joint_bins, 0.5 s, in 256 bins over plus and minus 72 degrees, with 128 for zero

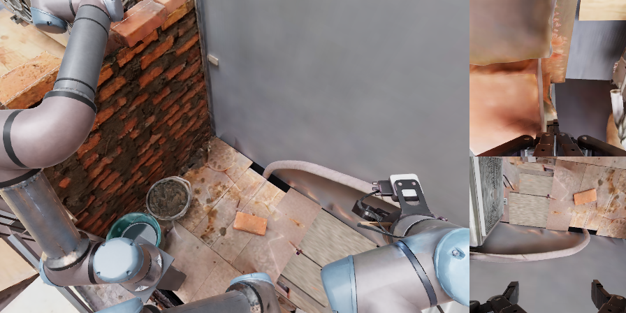R joints 45 -127 110 -93 -70 -41, 368 -293 1024, 48 0 -88, 0 100 0, 88. L joints 123 -65 62 -120 -113 32, 651 688 1024, 63 -6 -77, 10 100 0, 0. Camera 77 -87 1588, 41 24 -88, 50 -87 0

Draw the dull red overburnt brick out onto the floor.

128 128 128 128 128 128 255 128 128 128 128 128 128 1
